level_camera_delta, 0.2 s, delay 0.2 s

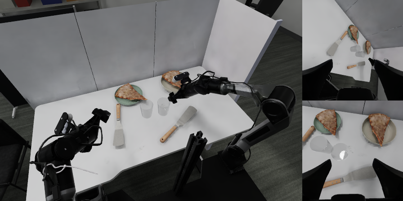R 139 647 616, -32 80 51, 85 0 53, 100. L -183 515 338, 19 62 77, 51 -73 46, 100. Camera 822, 0 75 66, 100 0 0

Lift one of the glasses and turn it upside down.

R445548503496493498500 L520476529496499472500
